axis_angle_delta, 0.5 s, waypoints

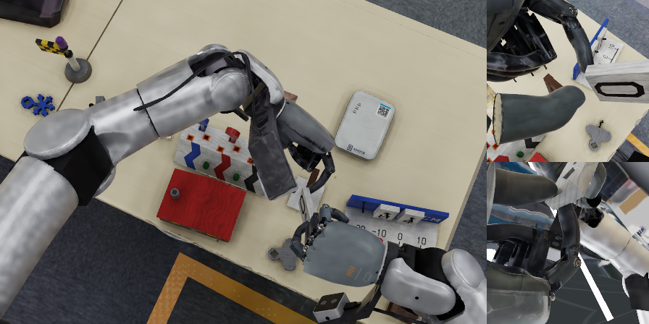R 341 -10 307, 70 48 -52, -57 82 -2, 3, tips -23 156 33, -9 159 81, -19 121 31, -40 123 35, -59 115 34. L 391 27 267, -66 -22 -72, -46 87 16, 19, tips 45 -121 83, 40 -147 118, 16 -111 61, -1 -116 67, -23 -112 66. Camera 140 -5 1228, 25 13 -96, 47 -88 0

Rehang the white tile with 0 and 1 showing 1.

right position: 0.0 0.0 0.0; rotation: 0.20 -0.91 -0.37 0.1; gripper: 0.0; thumb: 0.0 0.0 0.0; index: 0.0 0.1 0.0; ring: 0.0 0.0 0.0
left position: 1.1 0.4 0.3; rotation: 0.56 -0.35 -0.76 0.3; gripper: 2.4; thumb: 0.0 0.0 0.0; index: 0.0 0.1 0.0
